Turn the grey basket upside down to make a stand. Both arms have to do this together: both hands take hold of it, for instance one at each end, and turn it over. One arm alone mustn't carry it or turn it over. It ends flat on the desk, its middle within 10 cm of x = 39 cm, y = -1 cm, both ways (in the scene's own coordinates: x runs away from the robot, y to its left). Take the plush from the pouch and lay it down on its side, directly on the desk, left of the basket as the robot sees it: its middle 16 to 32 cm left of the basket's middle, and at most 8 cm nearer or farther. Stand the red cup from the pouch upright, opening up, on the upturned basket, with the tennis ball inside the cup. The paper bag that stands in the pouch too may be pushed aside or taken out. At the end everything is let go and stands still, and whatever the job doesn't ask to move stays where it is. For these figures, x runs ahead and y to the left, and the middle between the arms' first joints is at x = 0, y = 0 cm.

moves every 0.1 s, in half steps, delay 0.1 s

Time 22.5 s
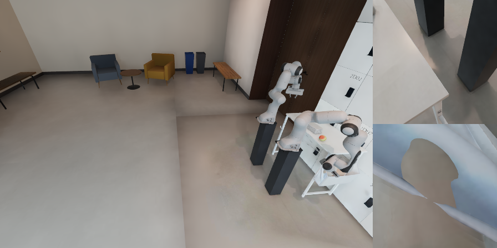C533 R870840554568559543469470590069e829692537 L859748782484590460411505546039e792637735

R504496500502498498492
R504496500502498498492
R504496500502498498492
R504496500502498498495
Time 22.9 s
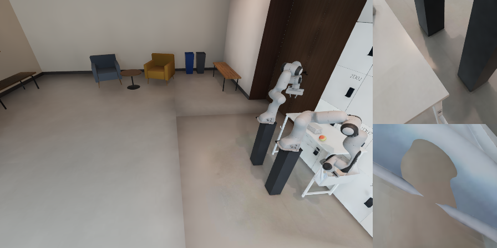C533 R870840554568559543468470590063e829693537 L859747782484590460411505546039e792637735

R502496500502500500495
R502496500502500500506
hold
hold
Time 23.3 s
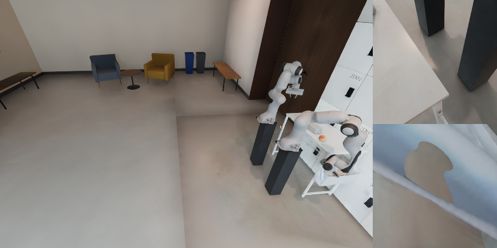C533 R870840554568558544467471590063e829693537 L859747782484590460411505546039e792637735

hold
hold
hold
hold
